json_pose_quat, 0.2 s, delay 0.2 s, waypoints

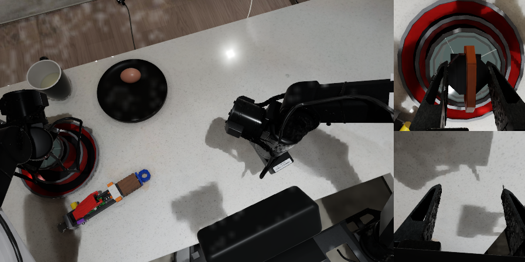R 262 -142 106, 2 1 -100, -99 -10 -2, 60. L 484 323 106, 35 36 -86, 72 -70 0, 36. Camera 186 51 718, 29 -13 -95, -41 -91 0
{"right": {"position": [0.262, -0.142, 0.106], "rotation": [0.008, -0.741, 0.671, -0.005], "gripper": 0.060}, "left": {"position": [0.484, 0.323, 0.106], "rotation": [0.099, -0.889, -0.378, -0.240], "gripper": 0.036}}

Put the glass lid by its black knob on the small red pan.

{"right": {"position": [0.263, -0.142, 0.107], "rotation": [0.013, -0.742, 0.670, -0.001]}, "left": {"position": [0.483, 0.325, 0.104], "rotation": [0.101, -0.889, -0.379, -0.236], "gripper": 0.000}}
